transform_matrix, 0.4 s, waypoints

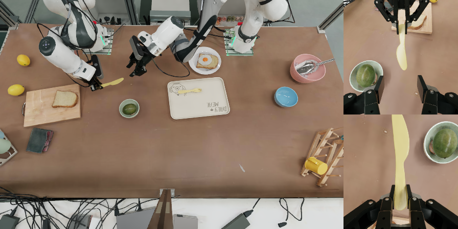R 419 -377 178, -7 16 -98, 94 33 -1, 22. L 357 -204 229, 27 -71 -64, -94 -35 -1, 56. Camera 884 8 1035, -33 1 -95, 0 100 1
right matrix: -0.327 0.942 -0.072 0.419 0.929 0.335 0.159 -0.377 0.174 -0.015 -0.985 0.178; gripper: 0.022
left matrix: 0.219 -0.937 0.274 0.357 -0.607 -0.350 -0.714 -0.204 0.764 -0.010 -0.645 0.229; gripper: 0.056

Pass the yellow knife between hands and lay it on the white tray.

right matrix: -0.352 0.934 -0.066 0.415 0.919 0.358 0.164 -0.352 0.177 -0.003 -0.984 0.192; gripper: 0.000
left matrix: 0.238 -0.930 0.279 0.369 -0.599 -0.367 -0.712 -0.221 0.764 0.002 -0.645 0.227
